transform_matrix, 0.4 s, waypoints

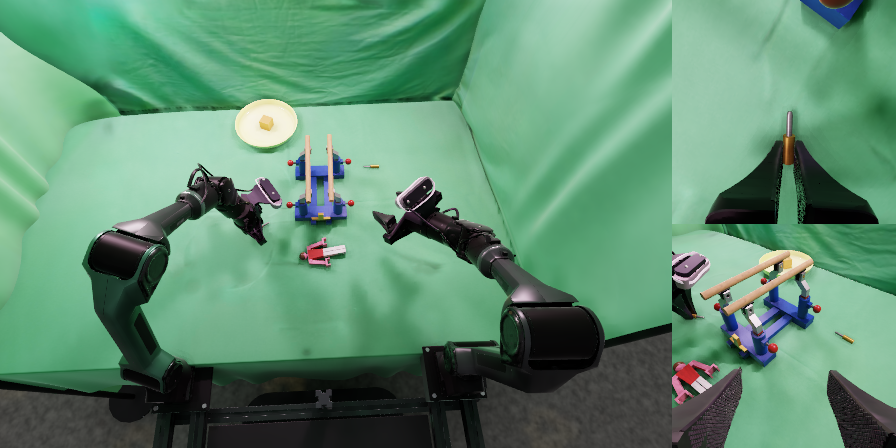R 326 -180 152, 65 57 -51, 66 -75 0, 70. L 349 145 14, 7 -15 -99, -85 -53 2, 9. Camera -89 -36 883, 45 -2 -89, -3 -100 1
right matrix: 0.381 0.656 0.651 0.326 0.334 -0.755 0.565 -0.180 0.862 0.002 -0.506 0.152; gripper: 0.070
left matrix: 0.526 -0.848 0.069 0.349 -0.835 -0.530 -0.147 0.145 0.162 0.019 -0.987 0.014; gripper: 0.009

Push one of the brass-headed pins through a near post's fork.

right matrix: 0.381 0.656 0.652 0.326 0.333 -0.755 0.565 -0.180 0.863 0.002 -0.506 0.153
left matrix: 0.524 -0.847 0.088 0.354 -0.835 -0.531 -0.147 0.145 0.171 0.003 -0.985 0.036; gripper: 0.000
